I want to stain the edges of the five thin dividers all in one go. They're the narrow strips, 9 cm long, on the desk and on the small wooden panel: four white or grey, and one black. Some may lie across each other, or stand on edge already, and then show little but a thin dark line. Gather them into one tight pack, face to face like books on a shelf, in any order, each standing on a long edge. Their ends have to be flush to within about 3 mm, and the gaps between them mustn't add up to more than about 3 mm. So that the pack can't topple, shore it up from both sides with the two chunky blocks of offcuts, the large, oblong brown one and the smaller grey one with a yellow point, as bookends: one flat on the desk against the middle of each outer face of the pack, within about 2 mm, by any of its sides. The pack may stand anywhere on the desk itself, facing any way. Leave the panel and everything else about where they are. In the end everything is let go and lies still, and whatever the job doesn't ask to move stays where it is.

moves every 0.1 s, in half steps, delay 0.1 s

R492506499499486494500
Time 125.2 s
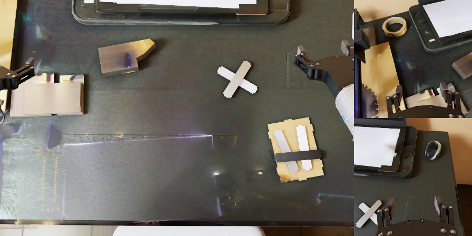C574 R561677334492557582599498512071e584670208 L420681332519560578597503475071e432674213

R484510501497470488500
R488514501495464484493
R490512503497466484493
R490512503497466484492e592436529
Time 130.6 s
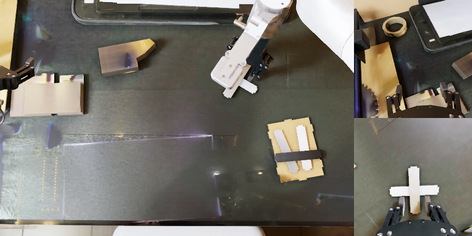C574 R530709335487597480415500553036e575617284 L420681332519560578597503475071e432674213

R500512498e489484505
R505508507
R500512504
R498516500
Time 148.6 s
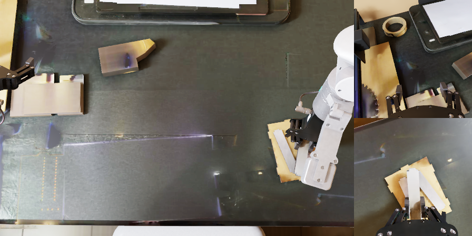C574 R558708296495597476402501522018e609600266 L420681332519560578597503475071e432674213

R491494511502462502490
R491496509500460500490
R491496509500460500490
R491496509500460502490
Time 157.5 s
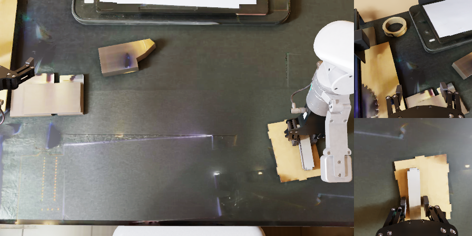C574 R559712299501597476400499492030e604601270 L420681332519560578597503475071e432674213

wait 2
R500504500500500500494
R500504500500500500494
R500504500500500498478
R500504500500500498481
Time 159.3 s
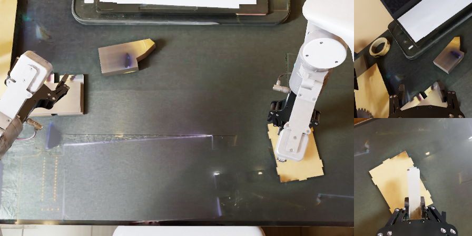C574 R549705302497594466405508530018e596598276 L439681325522553582581537454060e434672198

R461486514493534491490e460488520 L567506474512526527493
R458486516493536493490e462486519 L569506474512526527495
R462484521493536491490 L569504474514526527493
R462484519493534491490 L569506472514526527495
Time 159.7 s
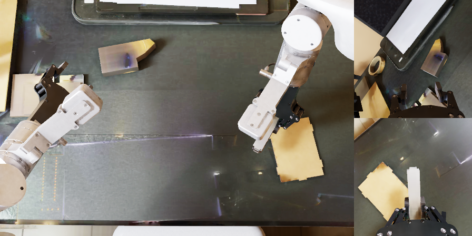C574 R540702305493592462417516554018e589597280 L452681321527550583563556446052e431669190

R460486516493534493490 L569506472514526527493
R459486514493536493490 L569506474512526525495
R461488514493536493490 L569506474512526525493
R459488514493534493490 L568504476514526527495
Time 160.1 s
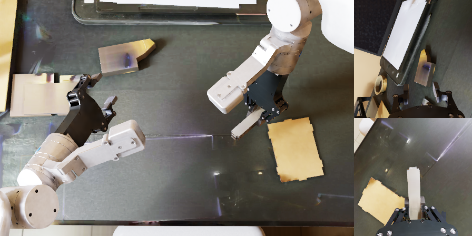C574 R533700308487590459436524573018e584598282 L465682316532547582540572443044e426666187

R459488514493536493490e471494509 L572506481514528527494
R459486514493536493490e471492509 L576508485514528527500
R464486517493534491490 L575512495514526525500
R462486517493534493490 L578516499512524525500
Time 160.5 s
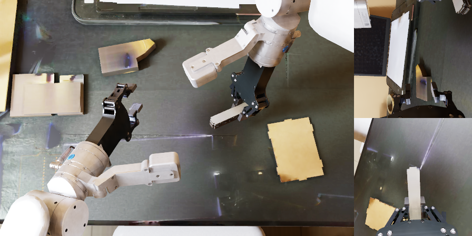C574 R525697310481588457458532585018e580597284 L479684313537546581514583446038e422666189

R475492510496520496490 L550510501508516517500
R475494510496518496490 L552510503509516515500
R469492511494526495490 L560516507510518519500
R473492510496522498490 L556512505509516515500
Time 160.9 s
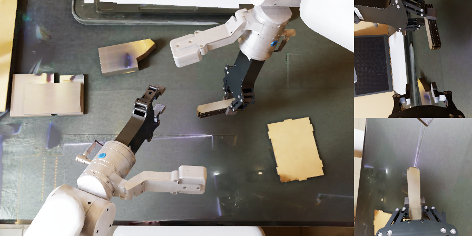C574 R520696312476587457477537590018e577598284 L490686314541546579495588452038e421668195

R471492511494524495490 L528504503503508506500
R463490515493532493490 L508500501
R473494510496520498490
R477494506496518498490
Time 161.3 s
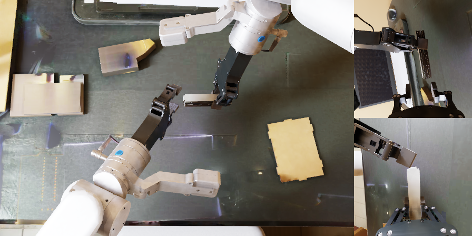C574 R514694314472586458495542591018e575599285 L495687314542546578488588455038e422669199

R475492510496524496490e490494503
R475492510496522496490e488492503
R487494507498510498490
R489496507500508498490
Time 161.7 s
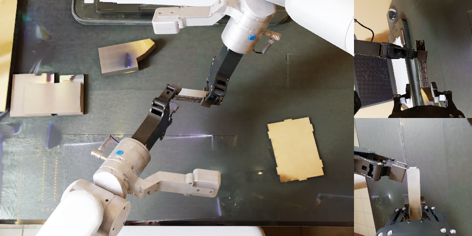C574 R509693315468586460509545589018e573599285 L495687314542546578488588455038e422669199

R487496507498512498490
R483494507498512498490
R485494507498510498490
R486494505498510500490
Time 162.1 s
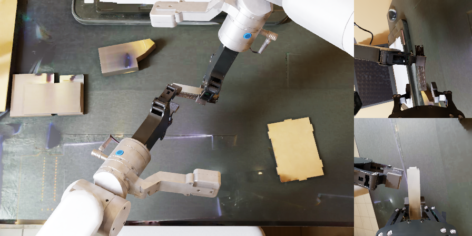C574 R507693316466586461517546587018e573599286 L495687314543546578488588455038e422669199

R486496505498512500490
R490496503498508498490
R496498502
R496498502
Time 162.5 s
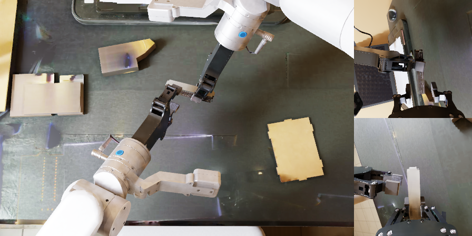C574 R506692317465586462523547585018e572599286 L495687314543546578488588455038e422669199

hold
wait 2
L503506508
L507510515
L509510515
